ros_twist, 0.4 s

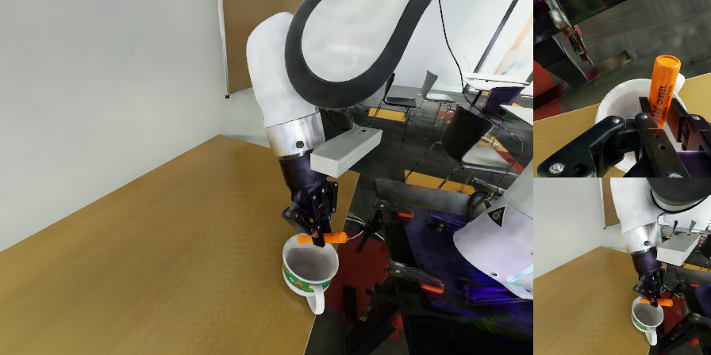R 381 132 172, -39 22 -89, 50 87 0, 17. Camera 422 396 480, 20 -78 -59, -96 -27 3

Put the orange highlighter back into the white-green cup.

twist: {linear: {x: 0.001, y: 0.000, z: -0.141}, angular: {x: 0.00, y: 0.00, z: 0.00}}
gripper: {position: 0.000}
